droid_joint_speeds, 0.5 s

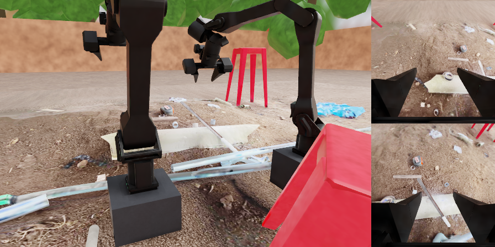R joints 32 95 84 -47 25 32, 389 -90 295, 63 -11 -77, -13 -99 3, 65. L joints 0 71 74 -44 0 0, 355 250 378, 76 0 -64, 0 -100 -1, 86. Camera -484 335 372, 90 -36 -26, -37 -93 0

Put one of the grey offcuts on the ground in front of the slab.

[0.23, 0.90, 0.76, -0.38, -0.02, 0.52, 0.43, 0.00, 0.00, 0.00, 0.00, 0.00, 0.00, 0.00]
